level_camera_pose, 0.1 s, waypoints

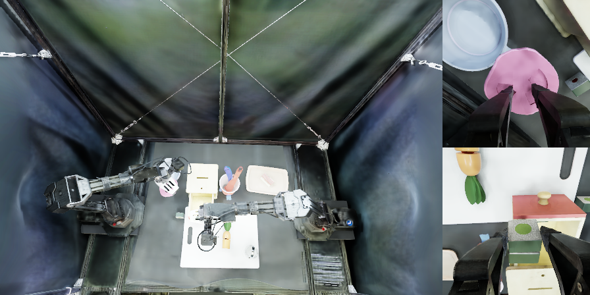R -27 1084 186, 0 100 3, -100 0 1, 34. L -232 1122 337, 5 100 7, 74 1 -67, 22. Camera 1236, 2 90 44, 100 -2 0
R493771296500600503400500501034 L442781334505600507574501433022

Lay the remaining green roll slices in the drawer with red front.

R487770305499600503400499501022 L439778345504600507581501442011
